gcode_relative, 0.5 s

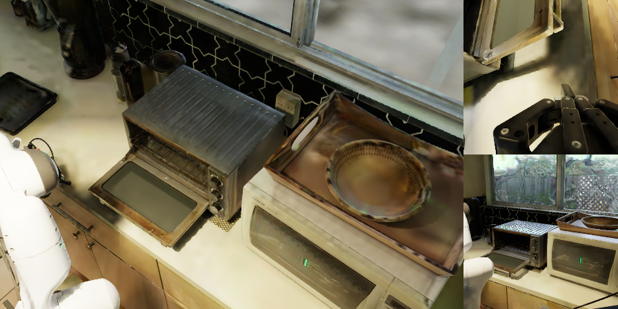R 281 469 296, 61 -56 -57, -73 -10 -68, 0. Camera -81 -605 1579, 48 45 -75, 68 -73 0

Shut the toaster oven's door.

G91 G1 X57.1 Y-21.8 Z-9.2 A-4.0 B0.9 C-3.3 S0.3
